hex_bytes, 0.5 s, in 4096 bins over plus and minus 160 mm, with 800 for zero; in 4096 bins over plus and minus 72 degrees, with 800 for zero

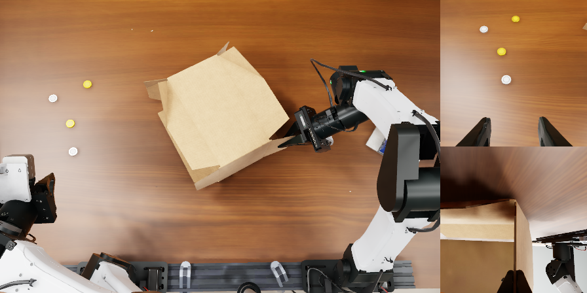R 148 811 262, -76 60 -23, 29 0 -96, 3. L -343 705 154, -2 65 76, 100 0 2, 36. Camera 896, 0 95 30, 100 0 0

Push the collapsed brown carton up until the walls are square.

7F97FD7F78057FE800FED8008008008008008009BD
